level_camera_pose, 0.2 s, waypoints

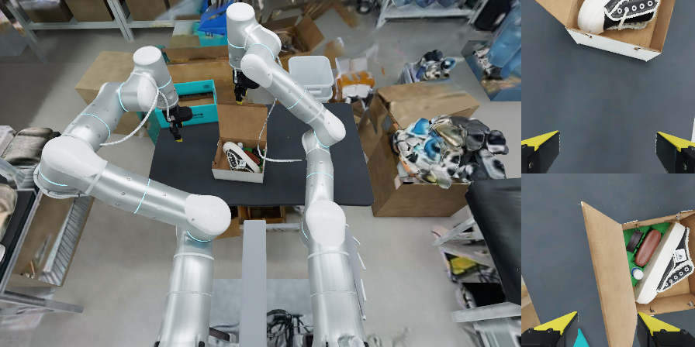R -112 912 996, -6 100 5, -30 3 -95, 50. L -409 996 857, 0 100 0, 12 0 -99, 85. Camera 1266, -2 85 53, 100 2 0
R472728499494600505470503405050 L398749464500600500512500401085

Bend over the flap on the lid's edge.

R472728502494600504473502404050
